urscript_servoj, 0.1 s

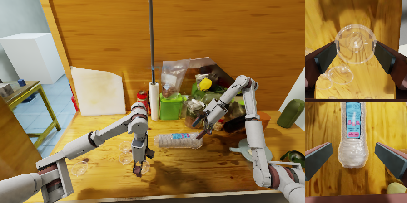R joints 152 -82 -88 -65 36 126 -77, 631 -230 89, 0 45 -89, 100 2 0, 77. L joints -136 -98 157 -98 -44 118 19, 478 38 35, 1 1 -100, -97 23 -1, 62. Torso joints 429. Base. Camera 109 0 623, 83 -2 -55, -2 -100 0
servoj([2.6607, -1.4386, -1.5375, -1.1352, 0.6315, 2.1977, -1.3366]) # right
rq_move(5) # right
servoj([-2.3665, -1.7163, 2.7369, -1.7092, -0.7596, 2.0655, 0.3303]) # left
rq_move(53) # left
set_torso([0.429])
set_base([0.000, 0.000, 0.0000])

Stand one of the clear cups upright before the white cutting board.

rq_move(0) # right
servoj([-2.3527, -1.7424, 2.7041, -1.7152, -0.7493, 2.1071, 0.3389]) # left
rq_move(57) # left
